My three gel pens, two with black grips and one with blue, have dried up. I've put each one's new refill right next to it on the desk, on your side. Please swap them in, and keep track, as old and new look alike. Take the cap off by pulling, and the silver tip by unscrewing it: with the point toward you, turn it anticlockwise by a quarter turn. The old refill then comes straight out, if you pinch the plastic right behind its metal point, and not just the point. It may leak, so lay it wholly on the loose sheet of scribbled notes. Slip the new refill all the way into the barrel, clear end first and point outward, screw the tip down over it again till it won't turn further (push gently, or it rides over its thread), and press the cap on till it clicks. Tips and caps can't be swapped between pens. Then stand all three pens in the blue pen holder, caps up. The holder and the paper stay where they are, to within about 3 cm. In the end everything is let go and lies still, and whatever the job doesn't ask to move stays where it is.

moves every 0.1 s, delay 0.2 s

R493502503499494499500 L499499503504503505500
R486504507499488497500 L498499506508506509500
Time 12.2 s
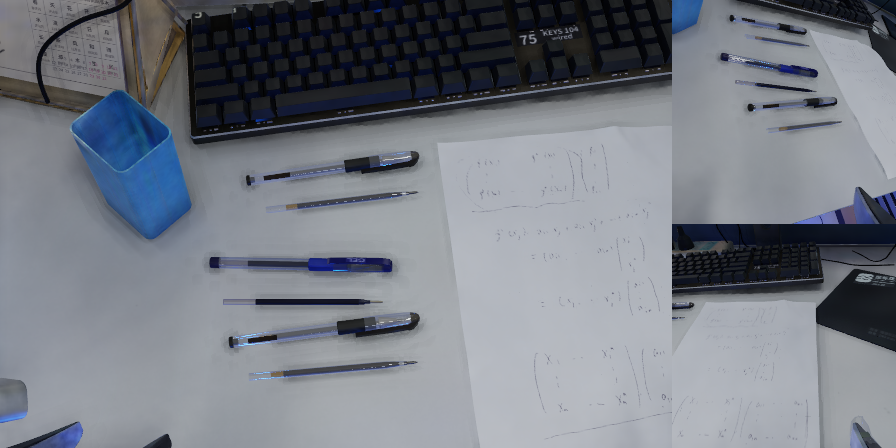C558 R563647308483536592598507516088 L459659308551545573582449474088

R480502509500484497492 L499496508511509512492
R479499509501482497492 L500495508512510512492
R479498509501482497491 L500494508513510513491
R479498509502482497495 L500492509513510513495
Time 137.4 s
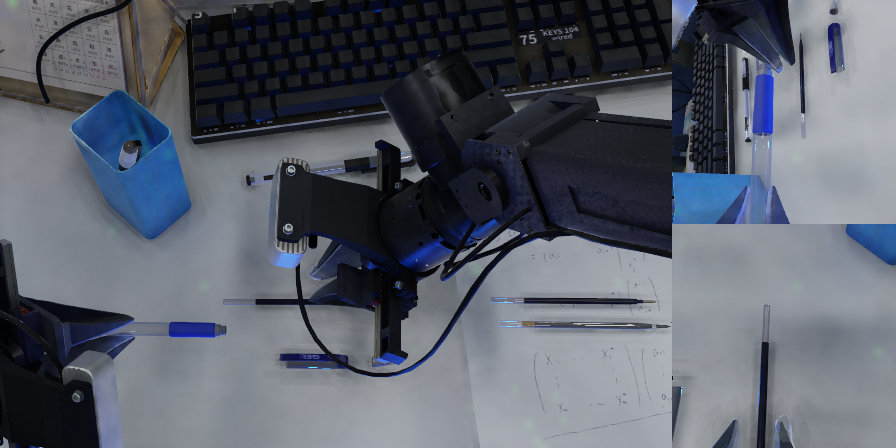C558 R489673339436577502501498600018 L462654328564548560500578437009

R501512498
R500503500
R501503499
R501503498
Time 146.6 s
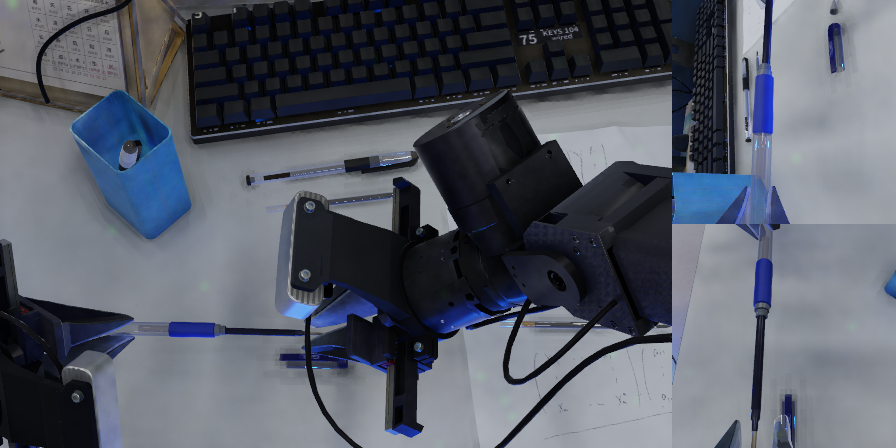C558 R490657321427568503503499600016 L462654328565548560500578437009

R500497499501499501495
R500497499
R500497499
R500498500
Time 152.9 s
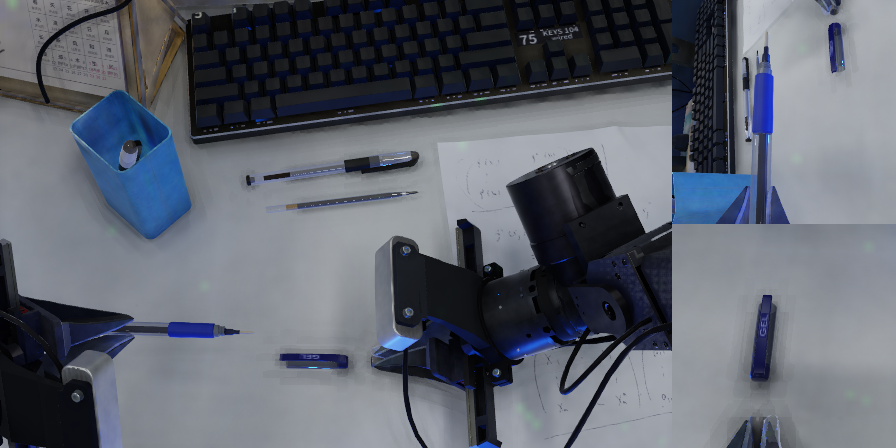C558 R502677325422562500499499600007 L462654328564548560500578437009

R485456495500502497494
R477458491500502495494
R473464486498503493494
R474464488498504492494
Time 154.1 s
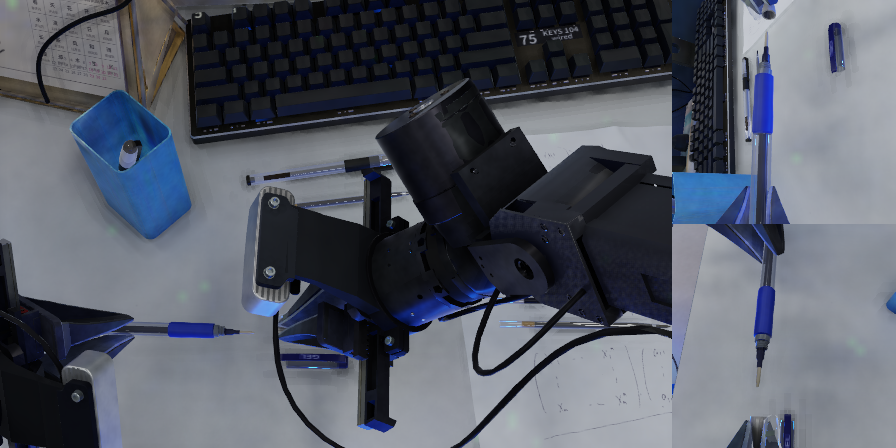C558 R485655321429570502501498600007 L462654328564548560500578437009

R498499501
R499498501
hold
hold
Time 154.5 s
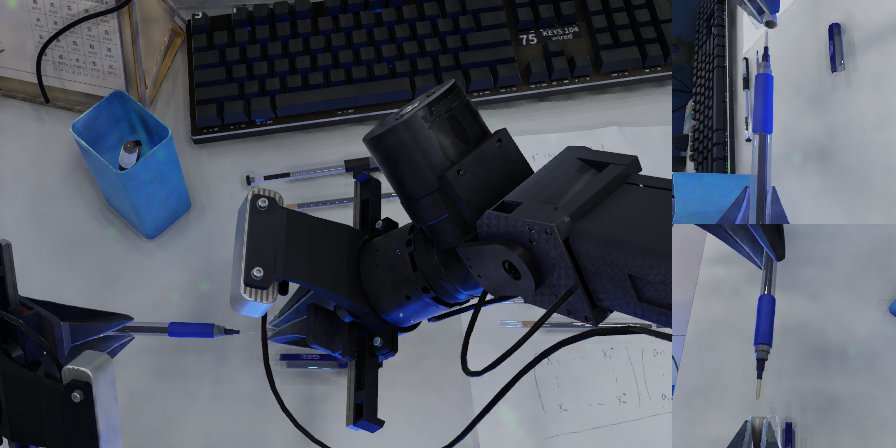C558 R484655321429570502502498600007 L462654328564548560500578437009

R498498500
R498497498
R497498498
R497499499
R497499500
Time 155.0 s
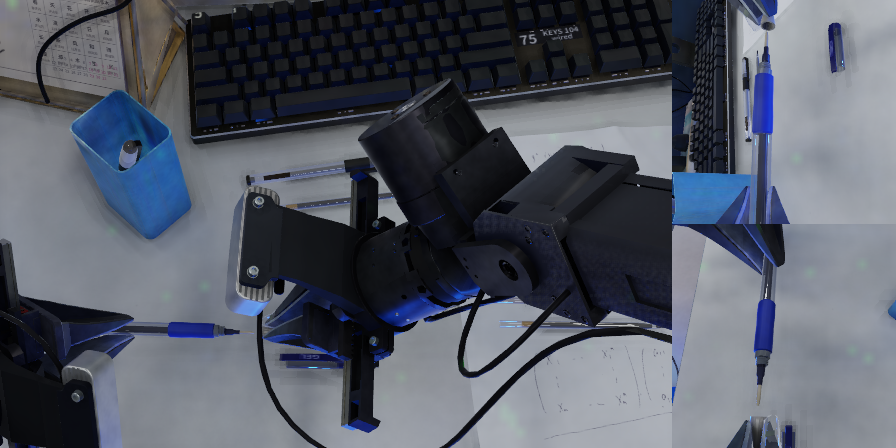C558 R484655321429570503502498600007 L462654328564548560500578437009

R497500500
R498501500
R498500500
R498500501
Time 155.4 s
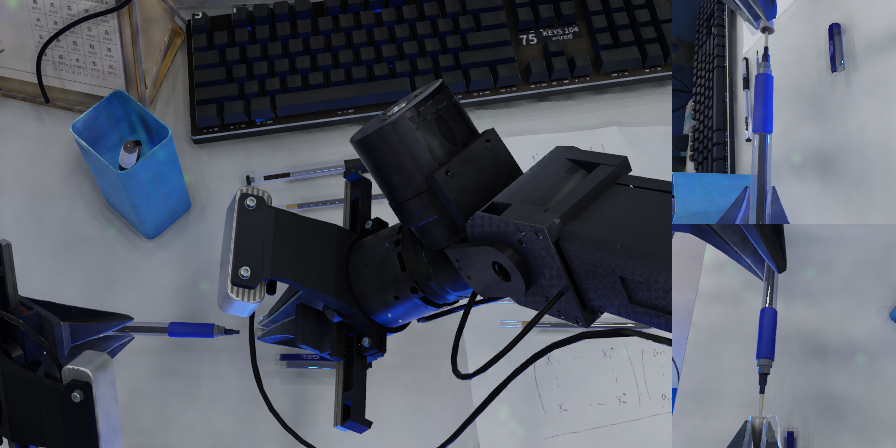C558 R482654321429570503502498600007 L462654328564548560500578437009

R498500501
hold
hold
hold
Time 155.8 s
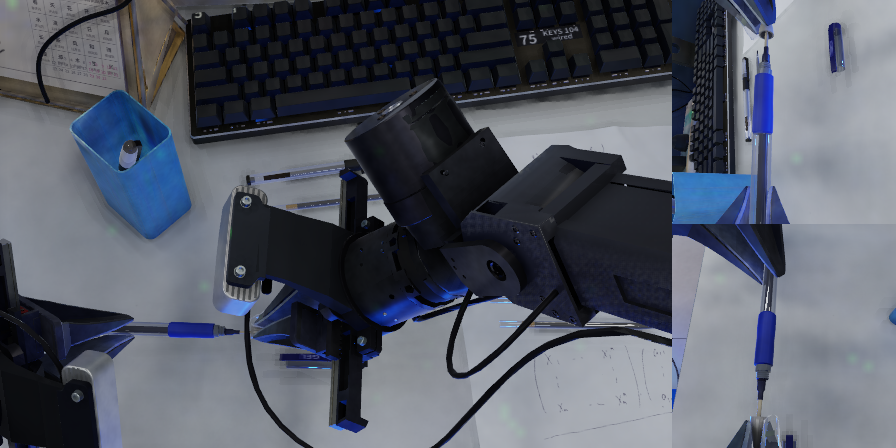C558 R482655321429570503502498600007 L462654328564548560500578437009

hold
R499500500
R498500500
R498500500
R498500500
R498499500
R498500500
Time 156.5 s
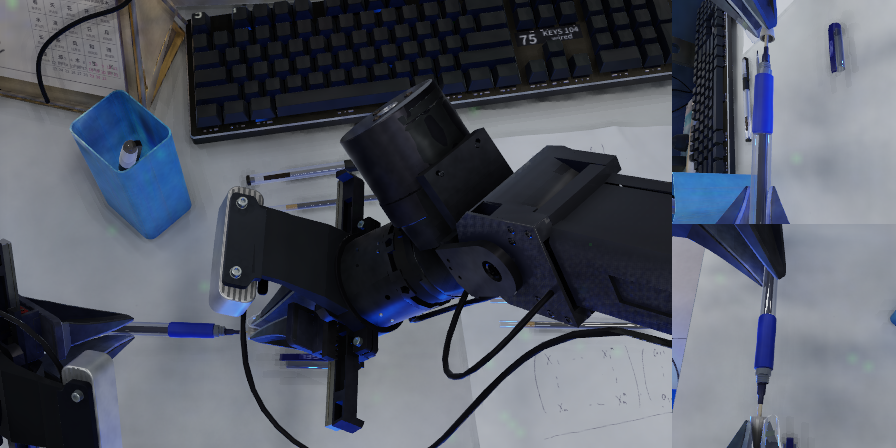C558 R481655321429570503502498600007 L462654328564548560500578437009

R498500500
R498500500
R498500500
R498500500
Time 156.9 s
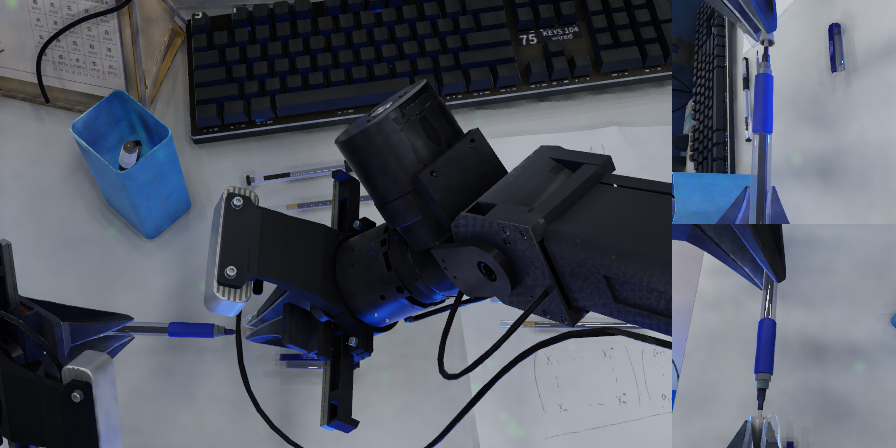C558 R480654321429570503502498600007 L462654328564548560500578437009

R496500500
R494500500
R493500500
R493500501
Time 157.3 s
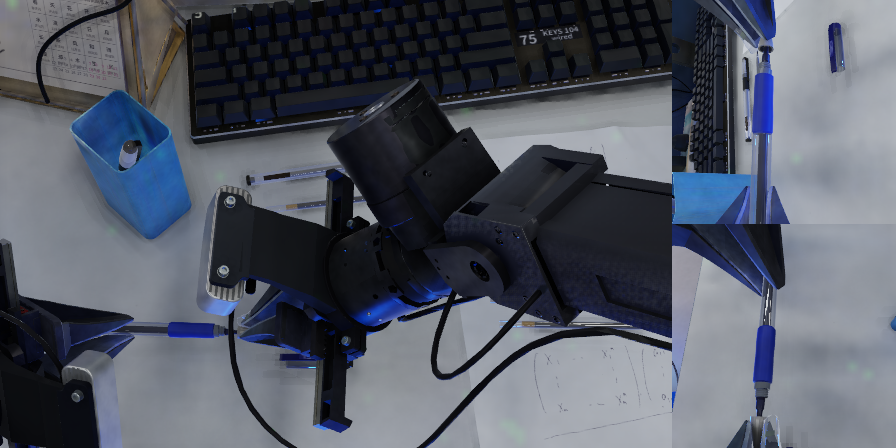C558 R479654321429570503502498600007 L462654328564548560500578437009

R496500501
hold
hold
hold
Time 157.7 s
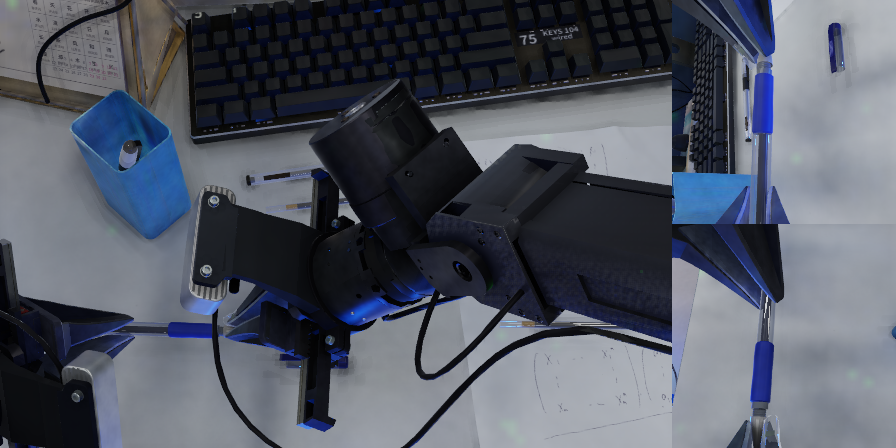C558 R477655321429570503502498600007 L462654328564548560500578437009

R498500500508500500494 L500500500492500500492
R495500500515500500494 L500500500485500500492
R496499500521500500494 L500500499480500500492
R498498499522499500494 L501499499480500500492
R498498499522498500494 L502499498480500499492
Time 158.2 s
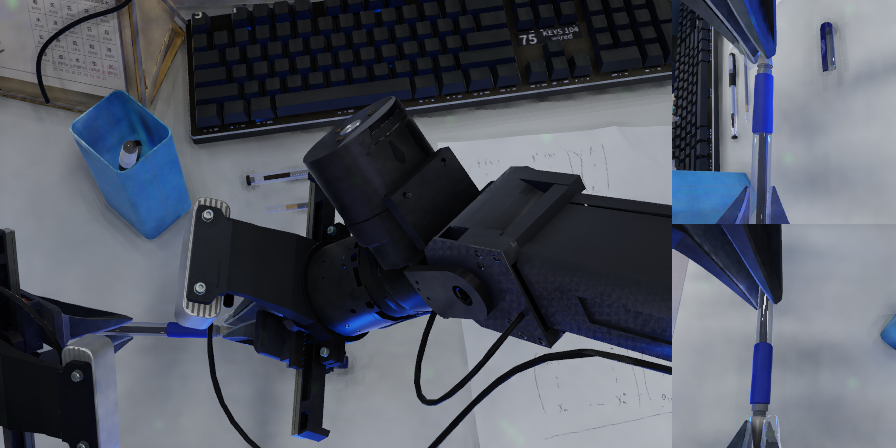C558 R476655322429570511503487599007 L461655328564555554500570428009

R498498499522498500494 L502499498480501499492
R498497499523498500494 L502499498480501499492
R499497498523498500494 L503498497480501500492
R499496498522498500494 L502498497480500500492
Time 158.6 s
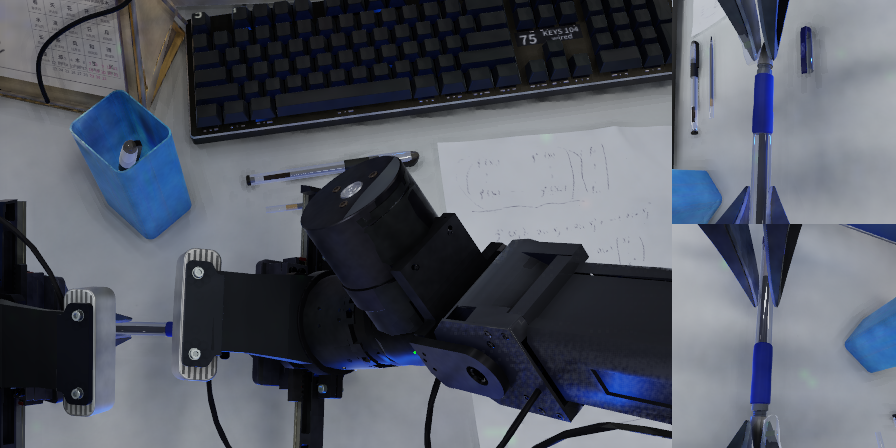C558 R476656322430565530502461592007 L461656328563568538499549413009

R499497499522499499494 L501499497480500500492
R498497499522499499494 L501499497479500500492
R498496499523498500494 L502498497479500500492
R497496498523498500494 L501499496479500500492
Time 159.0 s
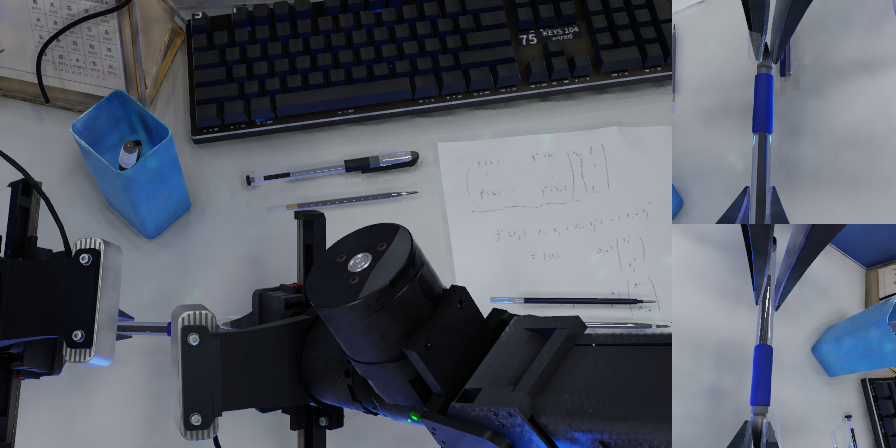C558 R476656322431556546501437578007 L461657328562576519499526403009

R496497498523498500494 L501499495479500500492
R495496498523498500494 L501499495479500500492
R495495498523497501494 L501498495479500500492
R496495497515497501494 L502497495486500499492
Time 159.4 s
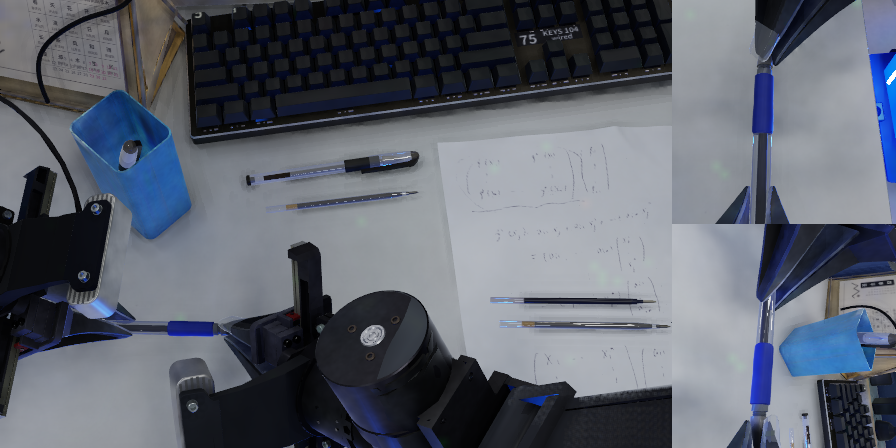C558 R476656322433543560498418557007 L461659328561579499498500400009

R496494497507498501494 L502497495493500499492
R496494497494498502494 L503496497506500498492
R496495497485498502494 L503496498515500498492
R497494498479498503494 L503495498520500497492
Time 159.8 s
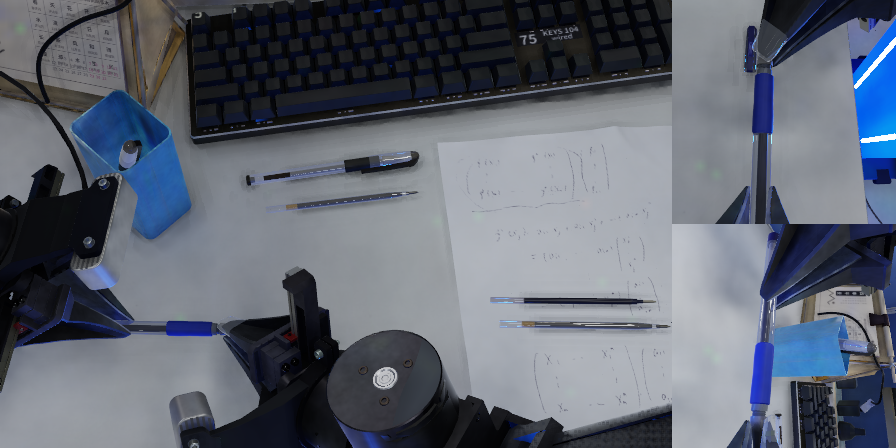C558 R476657322433536565496411545007 L461660328561579490499488401009

R498495497478499504494 L504495500522501497492
R498496497477499503494 L504496499521501497492
R498495498477500503494 L504495500522501497492
R498495498477500503494 L504495500522502497492
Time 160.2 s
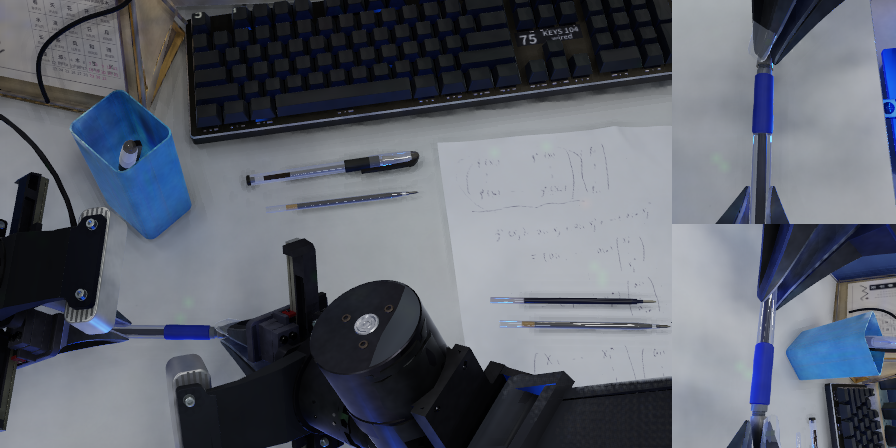C558 R476657322432549554497425566007 L460659328561579510500513401009

R498496497477500503494 L504495500523502497492
R499495498477500503494 L504495501523502497492
R499495498478500503494 L504495501523502497492
R499497498478500503494 L503496501523502498492
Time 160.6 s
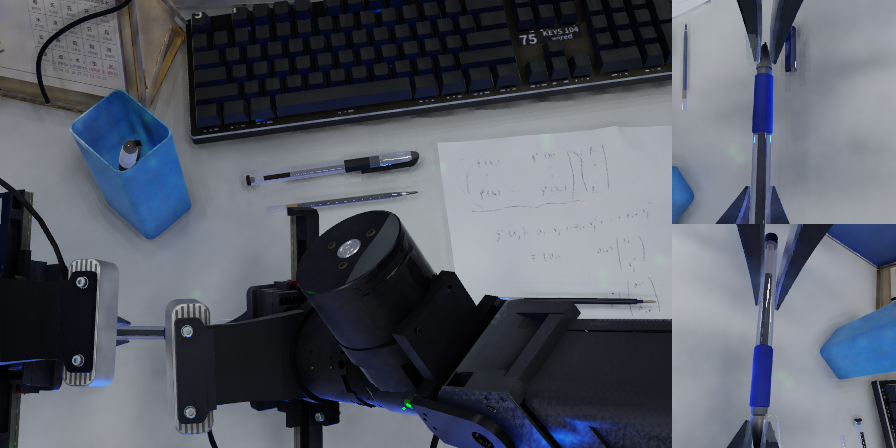C558 R476656322431562538500447585007 L461657328562572532500540408009

R498498498477499502494 L502496501523501498492
R498497499477499502494 L502496502524501498492
R499497498477500502494 L503494502524502498492
R499497498478500503494 L503495501517502499492
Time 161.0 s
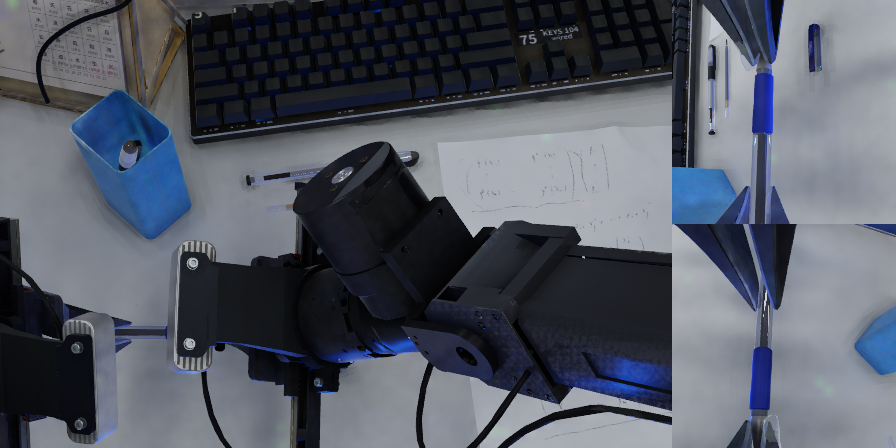C558 R476656322430569520501473596007 L461656328563559551501564424009

R498496498479500503494 L503495501511502499492
R498497497480499502494 L503496500507502499492
R498497496480499502494 L503496499506502499492
R499497496479499502494 L503496499505502499492
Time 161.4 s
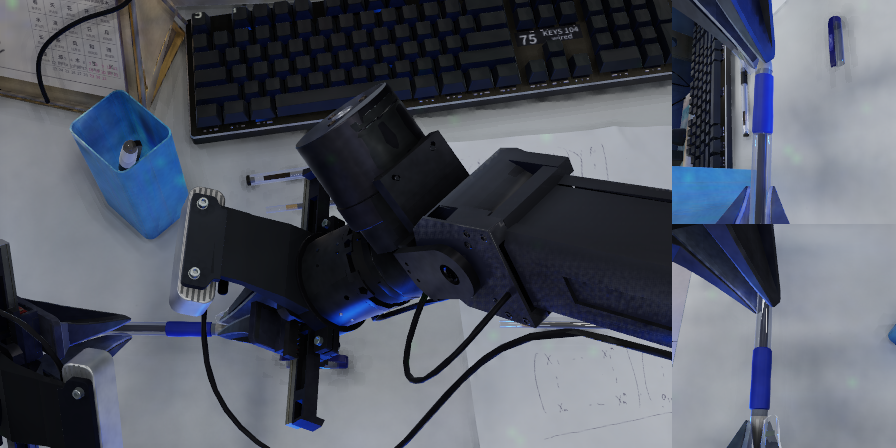C558 R476655322429571503503499600007 L461654328563548561501578437009

R499497496479499503494 L503496499505502499492
R499498496479499503494 L503496499506502499492
R499498496479499502494 L503497498506502499492
R500500500500500500494 L500500500500500500492
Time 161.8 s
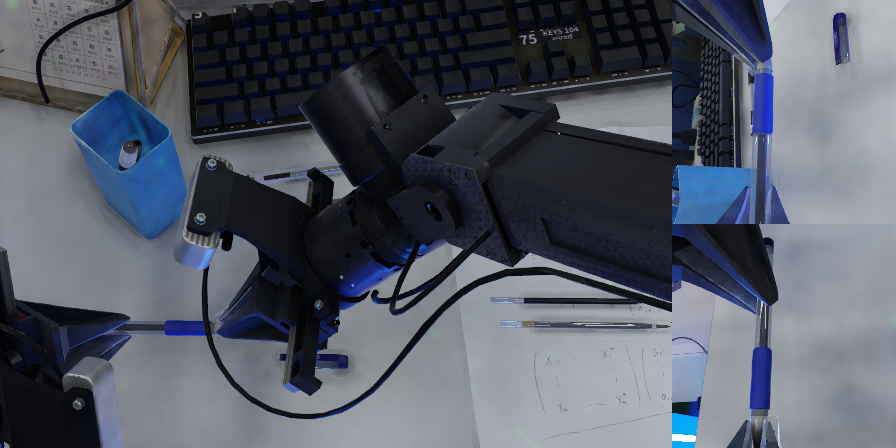C558 R475655322428568486503523597007 L461654328563545563502581441009

R500500500500500500494 L500500500500500500492
hold
hold
hold
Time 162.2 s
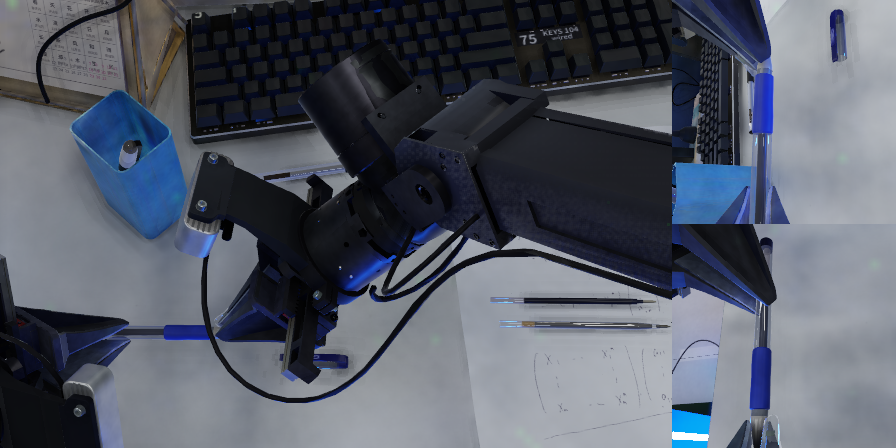C558 R475656322428567481503530595007 L460655328562545564502581442009

hold
R500499500491500501494 L501499500505500500492
R500499500483500500494 L501499500510500500492
R500499497486500501494 L501498500508501500492
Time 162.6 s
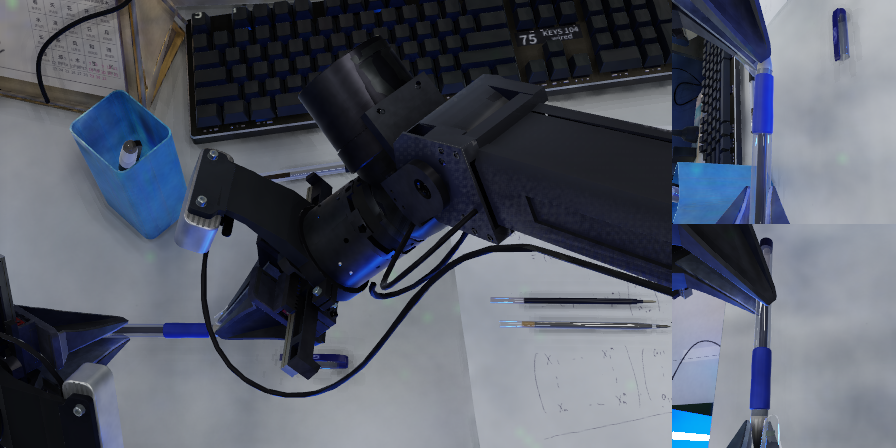C558 R475656322428567479503532595007 L460655328562544565502582442009

R500496496492500501494 L502495500506502500492
R500496497496500501494 L502495501504502500492
R500497498497500501494 L502496500503502500492
R500498497497500501494 L502497500
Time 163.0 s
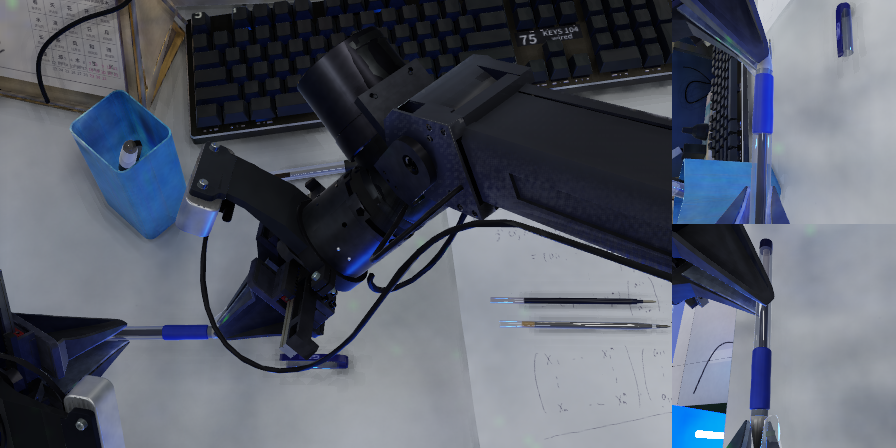C558 R475656322429564472502542591007 L460655328561540568503585447009

R500498497497500501494 L502497500
R500499498 L501498500
hold
hold
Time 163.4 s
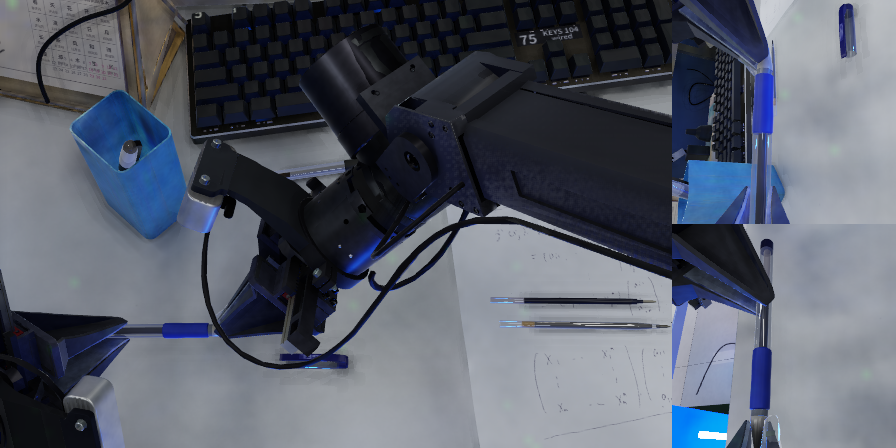C558 R475656323428563471502543590007 L460654328562539568503585448009

hold
hold
R500500500500500499514
R500500500500500500512
R500501500501500500508
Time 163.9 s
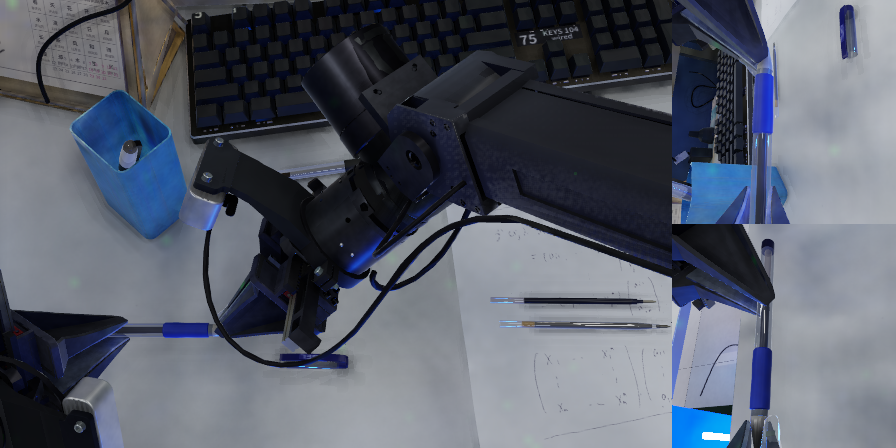C558 R475655322428562470502545589008 L460654328563539568502586449009

L498503501498498500492
L498503501498498500492
L497502501498498500492
R515502502504500499500 L498501501
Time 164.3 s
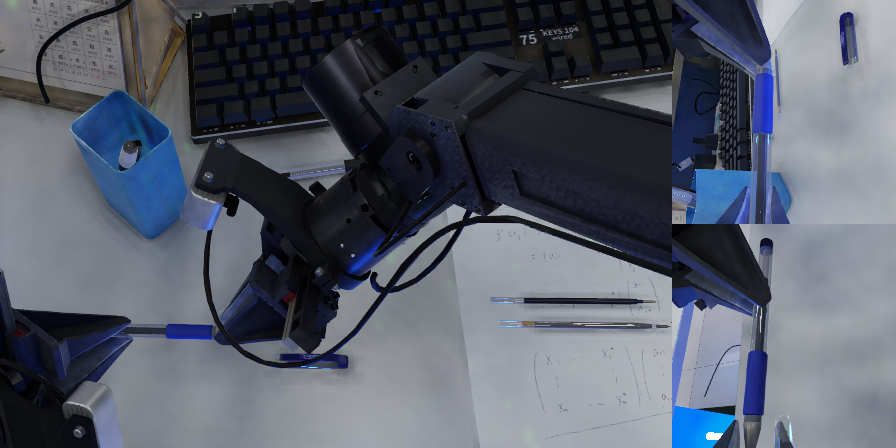C558 R475655322428562470502546589018 L461654327564538567502587450009

R530504503506500499500
R532502504507500500500
R532506509514501501500 L500499500498499501492
R531511510520500501500 L501499500495500501492
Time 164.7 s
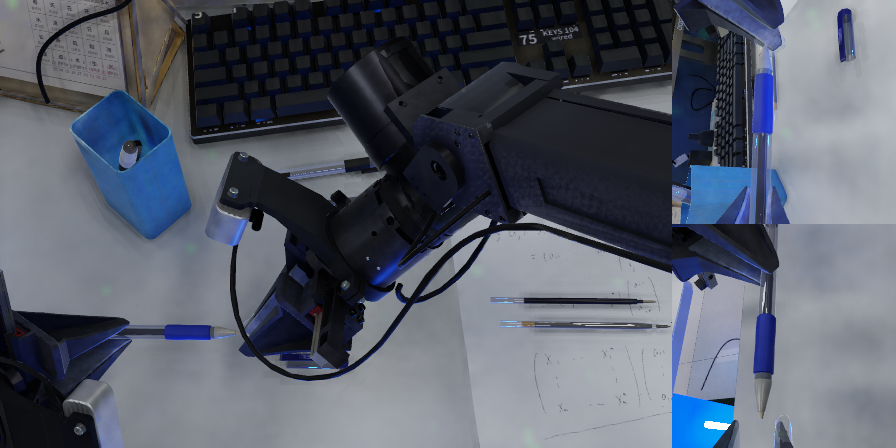C558 R481657321428564471503544590018 L461654328563539567502586449009

R519508507516499501500 L502500499496500500492
R512510508516500502506 L502501498495500500492
R510514506516500502506 L502500498495501500492
R509515506515500501500 L502499499495501500492
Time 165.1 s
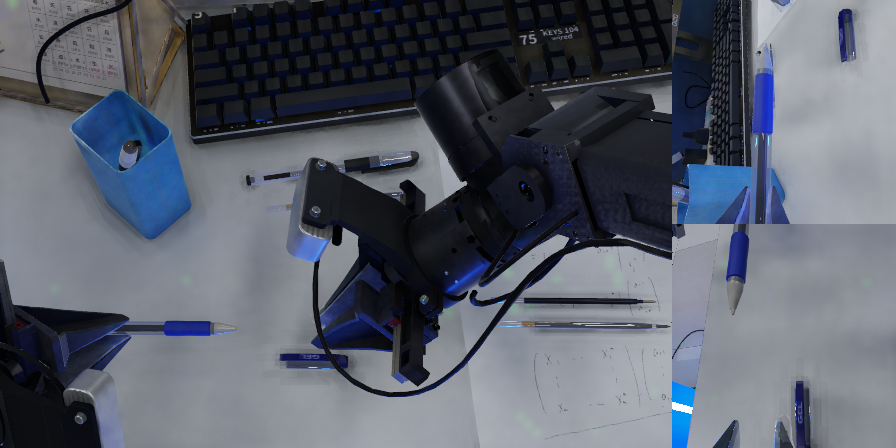C558 R492661324428567483503528596019 L461654328562542566502584445009

R504512507514500501500 L502500499496501500492
R501510506512501501500 L502500498497501500492
R500508505510501500500 L502499498
R499506503508500500500 L502499499498501500492
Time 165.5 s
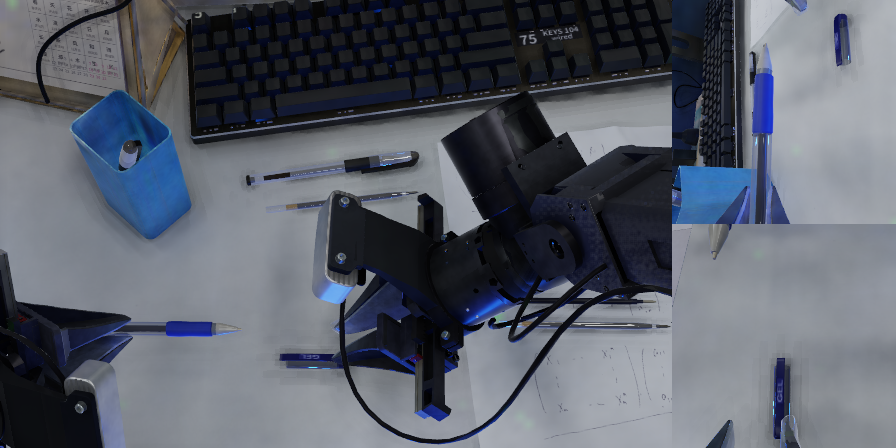C558 R495667324427568493503513599023 L461654328563545564502581441009

R499505503507500501500 L502499500
R499506503506500501500 L502499499498500501492
R499506503506500500500 L502500499
R499507502506500500500
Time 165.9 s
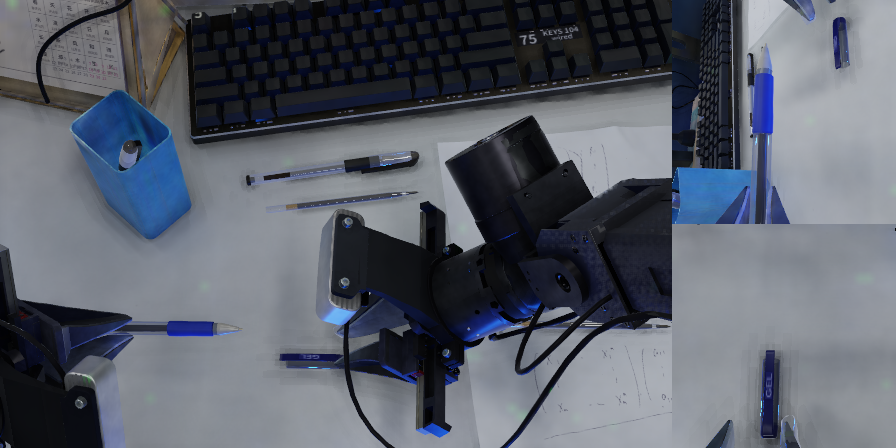C558 R495670325427568499504505600023 L462654328563547562501580439009

R500506501504500500500
R500504501
hold
hold
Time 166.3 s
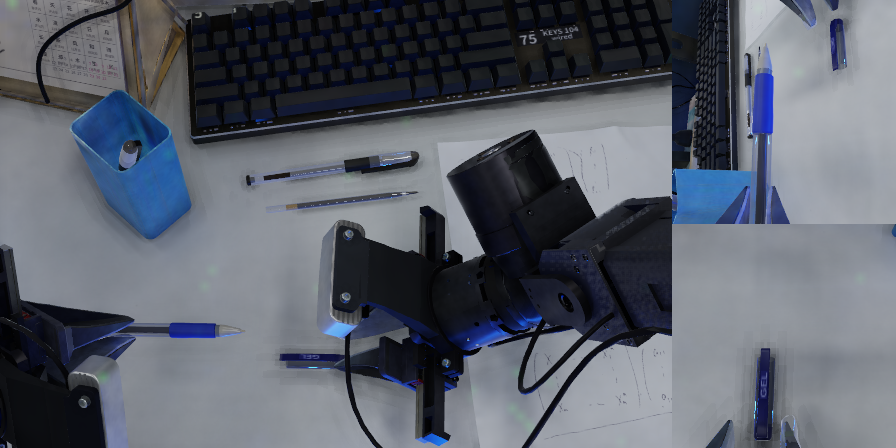C558 R495672325426568503504500600023 L462654328562547562501579439009

R501502500
R501502500
hold
hold
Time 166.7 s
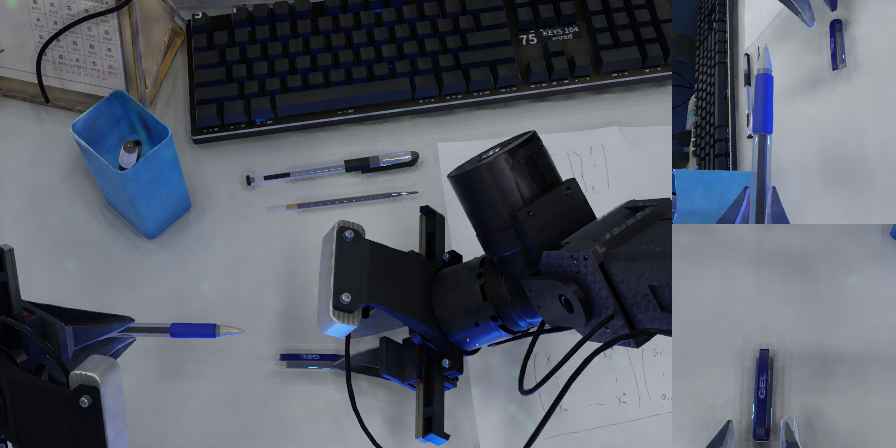C558 R495672325426568503504499600023 L462654328562548562501579438009

hold
R492506500
R484511501500499499500
R485513501
R492510503
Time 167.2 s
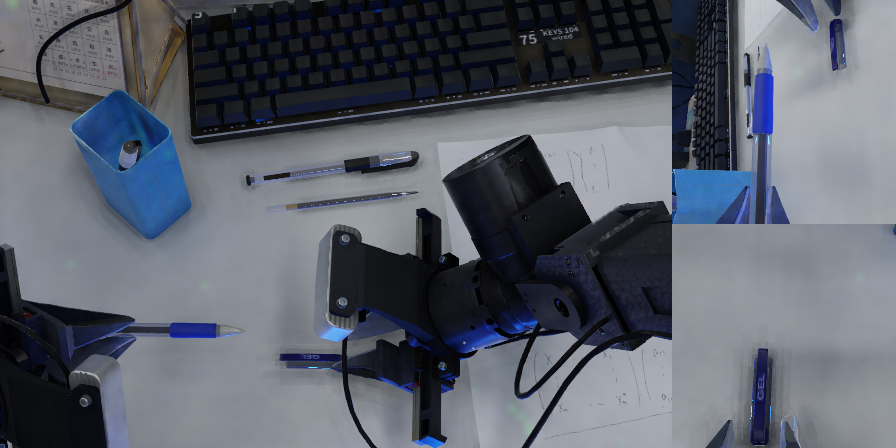C558 R493674325427568503503499600023 L462654328562548562501579438009

R497506503
R498502503
R500502501
R501502501
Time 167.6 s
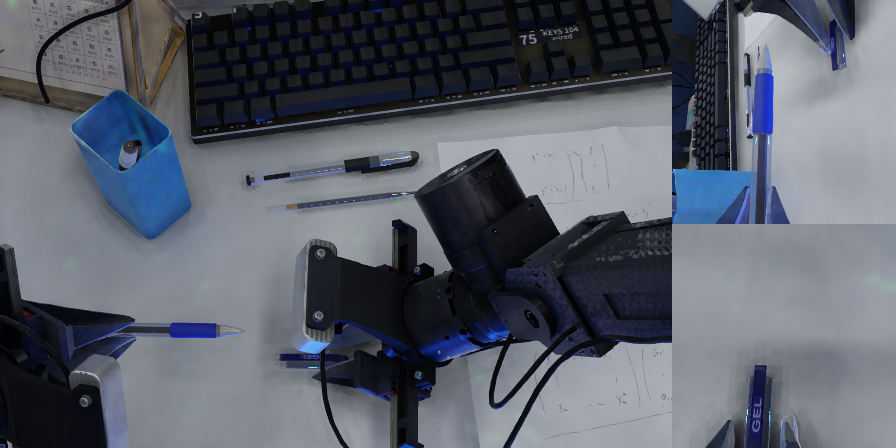C558 R490677325427568503501498600023 L462654328562548562501579438009

R501502500499501499477
R501502500499501499477
R501502501500501499487
R501502501500501499487
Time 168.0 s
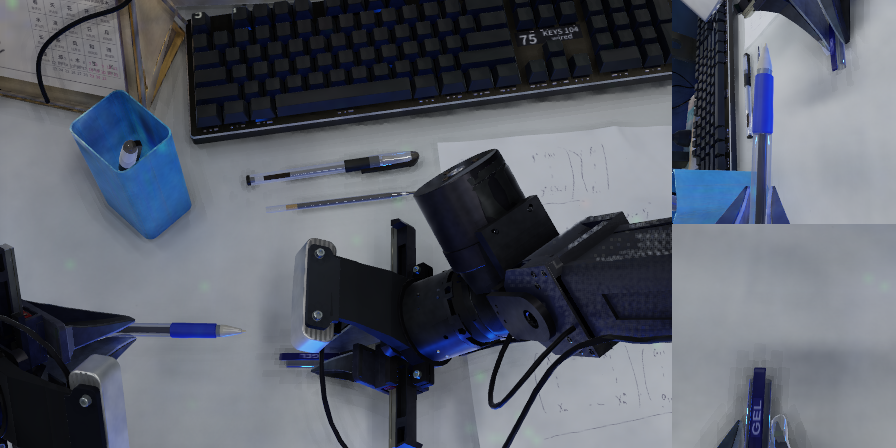C558 R490677325427568503501498600014 L462654328562548562501579438009

R501502501500501499487
R501479498498501499490
R501456495496500498490
R499437489491499499490
R498432484488498500490
R497459483489498500490
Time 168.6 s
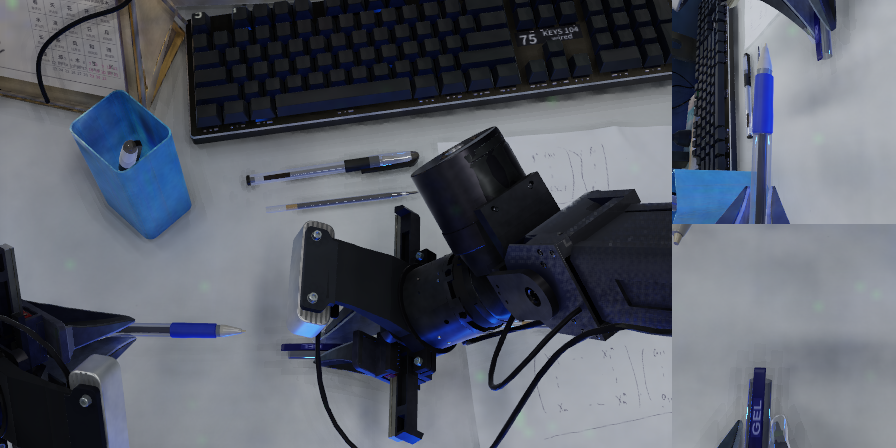C558 R490669325429570502503501600014 L462654328562548562501579438009

R494483488493498501490
R492496493497499502490
R490495497499499503490
R490493499500499503490
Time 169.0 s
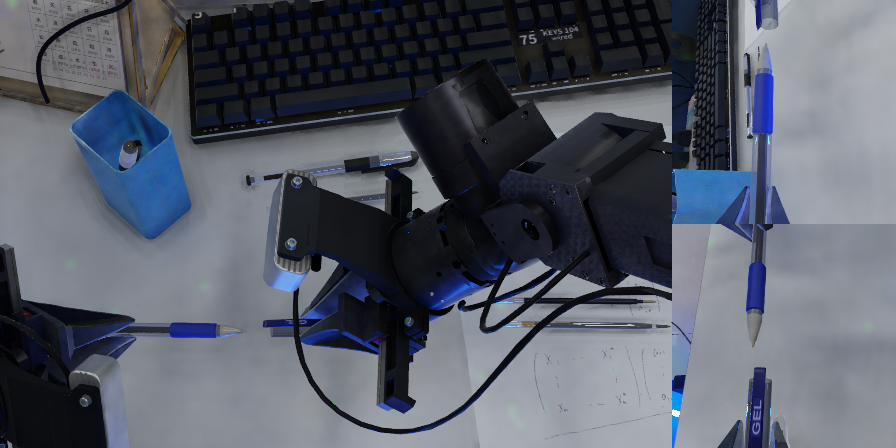C558 R489656322430571495503510599014 L462654328562548562501579438009

R493494499
R495494500
R496494500
R497494500
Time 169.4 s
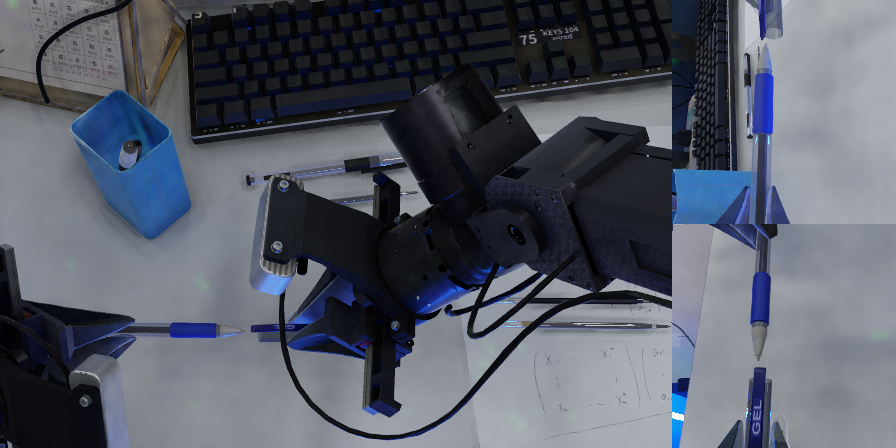C558 R487657321430571494503511599014 L462654328562548562501579438009

R497494500
R497494500
R497494499
R497495499
R498496499
R499497500
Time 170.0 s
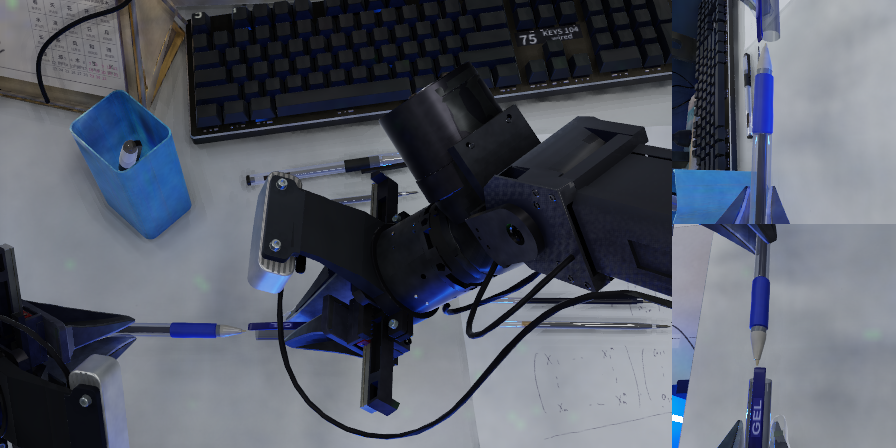C558 R487656322429570494503511599014 L462654328562548562501579438009

hold
hold
hold
hold
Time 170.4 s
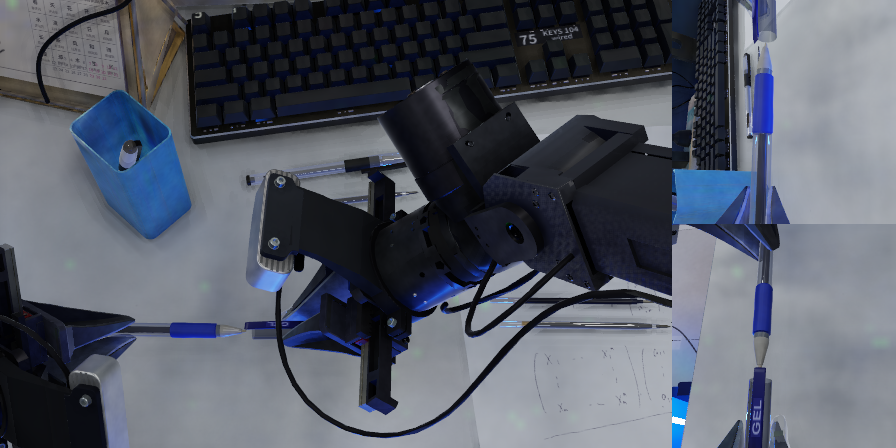C558 R486655321429570494502511599014 L462654328562548562501579438009

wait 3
R499501499500500502490
R497502498500500504490
R497502499
R497502500
R498502500
R498502499
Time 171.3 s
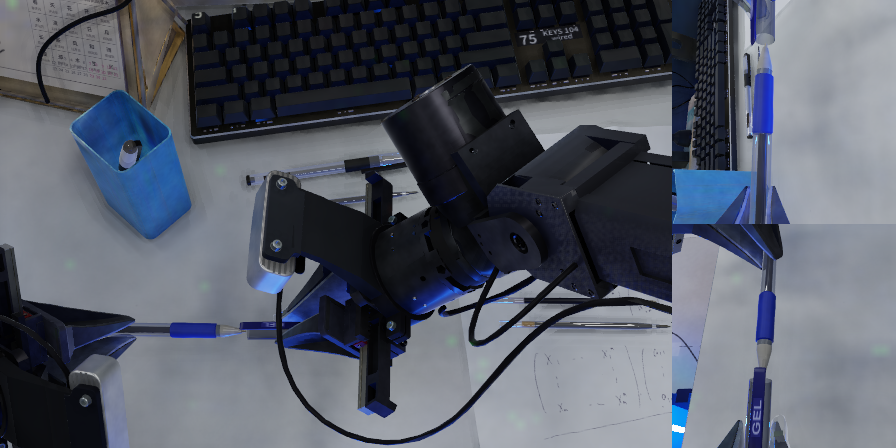C558 R485655321426567494502510599014 L462654328562548562501579438009

R498503499
R497503500
R497503500
R497503500
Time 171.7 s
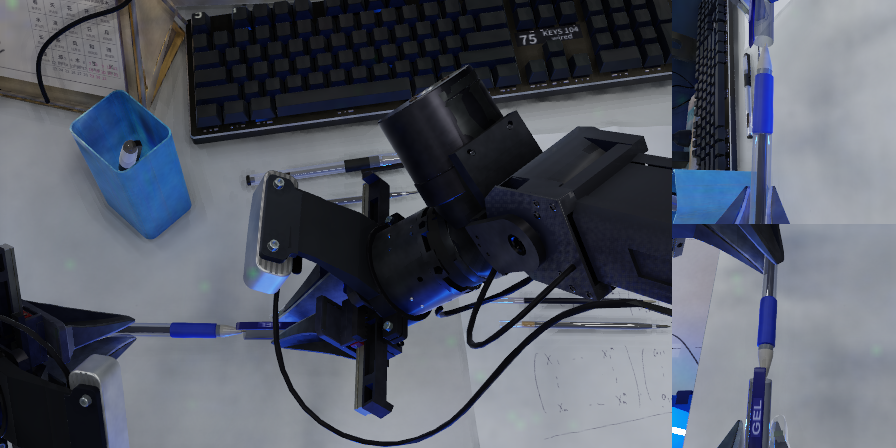C558 R485655321426567494501510599014 L462654328562548562501579438009

R499504500
R500505501
R500505501
R500505501
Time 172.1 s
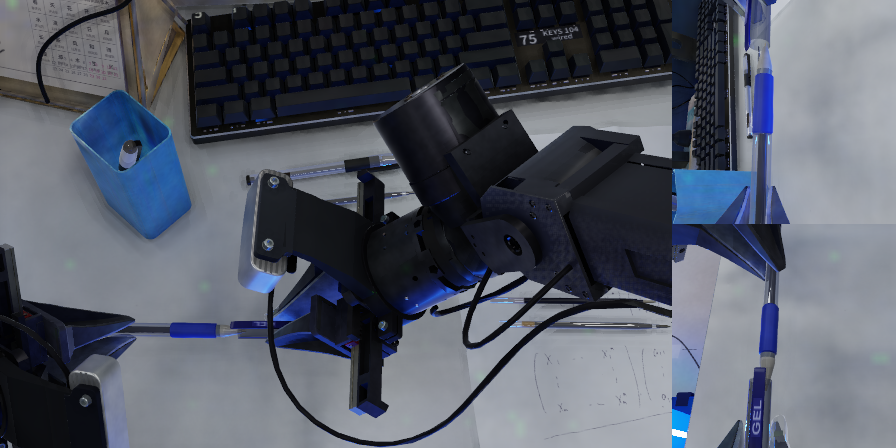C558 R484654321426566494501510599014 L462654328562548562501579438009

R500503501
R500502501
hold
hold
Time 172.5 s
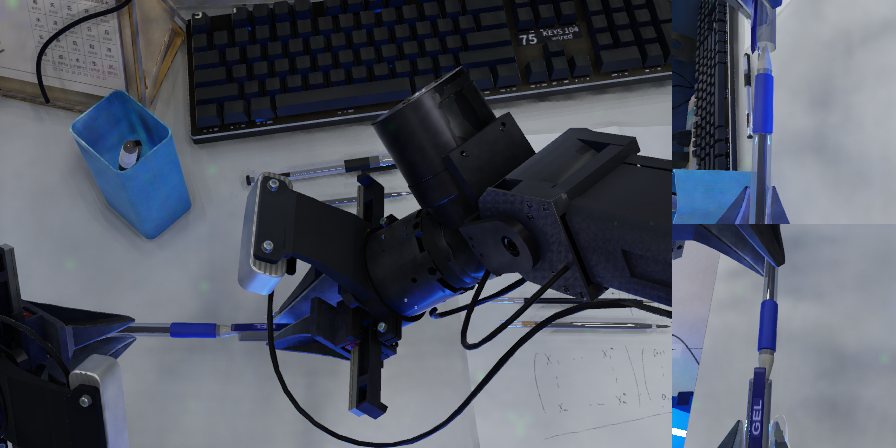C558 R484655321426567494501511599014 L462654328562548562501579438009

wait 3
R499500500
hold
R498500500
R498500500
R497500500
R498500500
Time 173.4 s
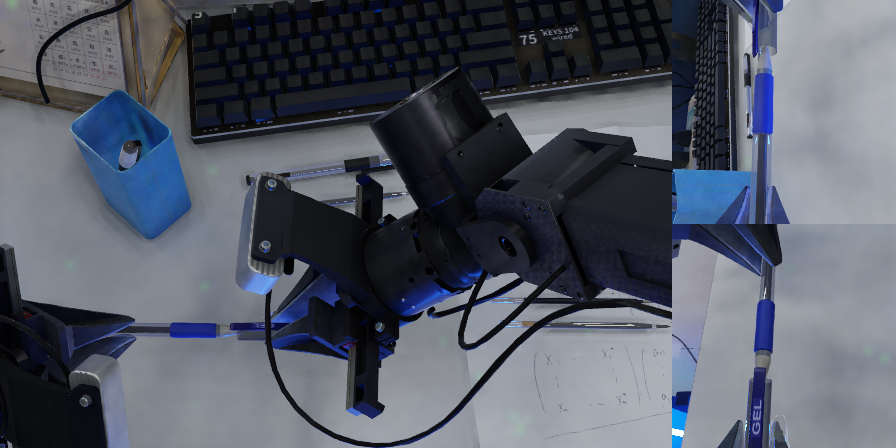C558 R484656321426567494502511599014 L462654328562548562501579438009

R497500500
R496499500
R494499500
R494499500
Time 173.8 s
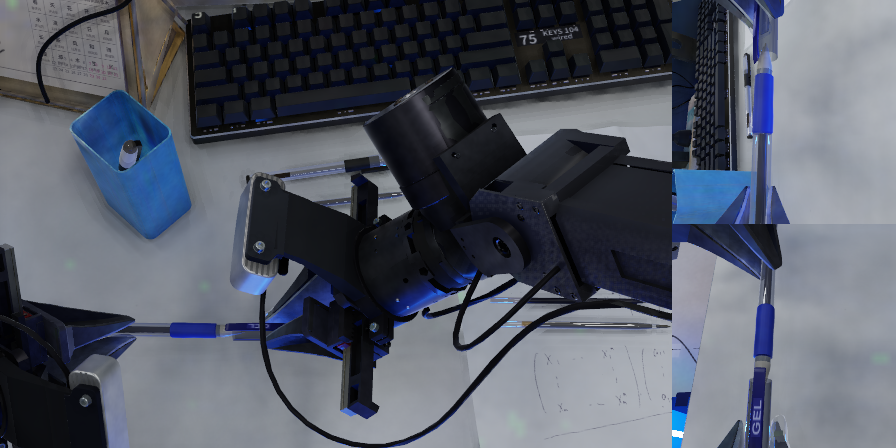C558 R483656321426567494502511599014 L462654328562548562501579438009

R496500500
hold
hold
hold
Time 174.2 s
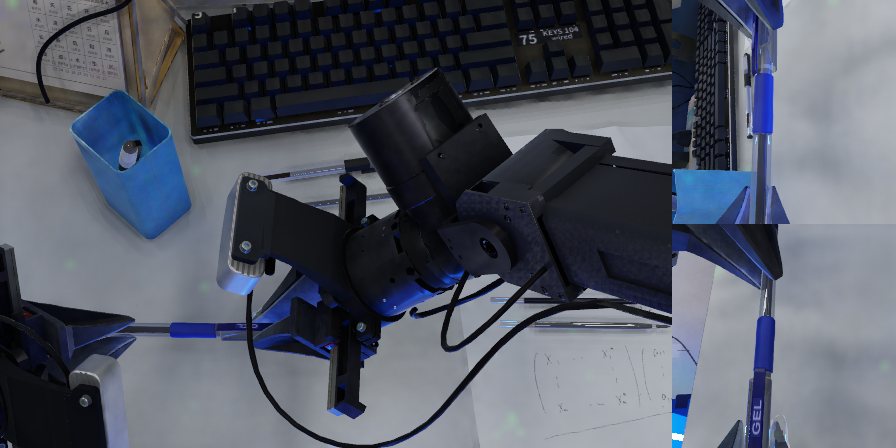C558 R481656321426567494502511599014 L462654328562548562501579438009

R496500500
R493500500502500500490
R489498500503500501490 L502500498499501499492
R487495500503500502490 L503499497499502498492
R485491499500498504490 L508497494499505497492
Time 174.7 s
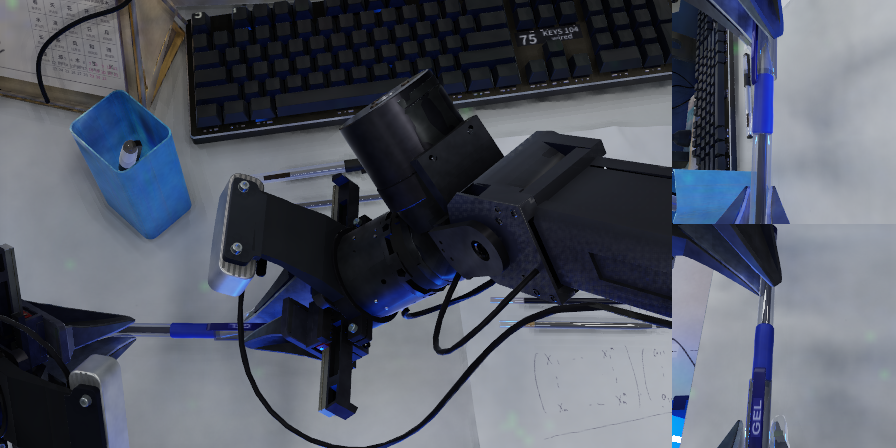C558 R479656321426567495502509600014 L462654328562548562501579438009

R481485498498496507490 L514494491499508495492
R478479495496494510490 L520493486499512493492
R477475493495493512490 L525492481499515491492
R479476493491492512490 L526492480499515490492
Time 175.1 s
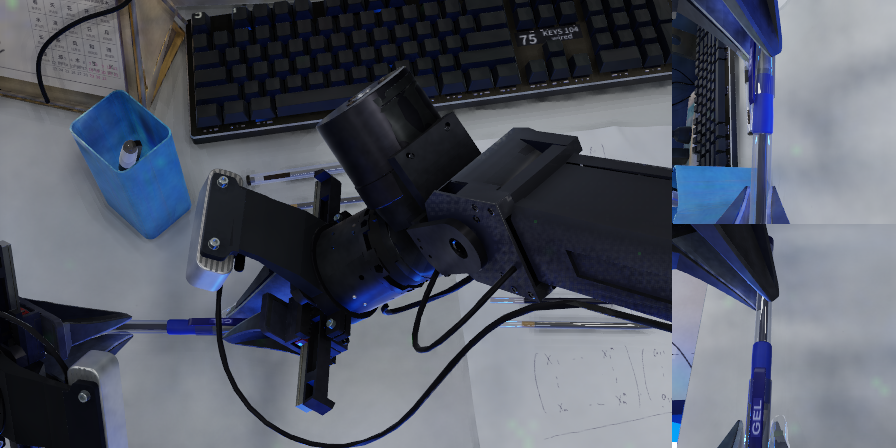C558 R476655322426567495503511599014 L461654328561548563501579438009

R481477492488492512490 L526491480499516490492
R486482492489494510490 L522493483499513492492
R491486492492496507490 L519495485499511493492
R493489493493497505490 L516496488499510494492
